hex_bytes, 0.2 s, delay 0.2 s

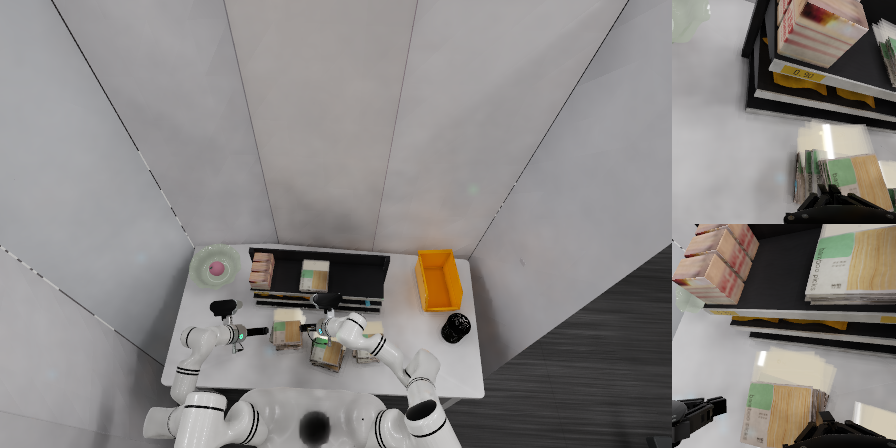R -86 1298 445, -44 85 28, 89 39 22, 0. L -230 1298 434, 40 85 35, 91 -40 -8, 0. Camera 1416, 1 83 56, 100 -1 0

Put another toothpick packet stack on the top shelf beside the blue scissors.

7CD7E08738137F47E8FFF7D9814870800800800FFF
